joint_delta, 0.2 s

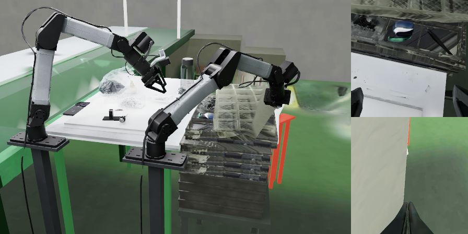R joints -44 147 128 -34 -22 -29, 498 -625 71, 67 -12 -74, -14 -99 3, 2. L joints -48 103 81 -26 17 18, 286 -167 182, 20 -68 -71, -96 -29 0, 98. Camera -901 -545 552, 89 25 -37, 27 -96 1

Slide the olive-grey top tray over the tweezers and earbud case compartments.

R499504494493488501501 L500500500500500500501
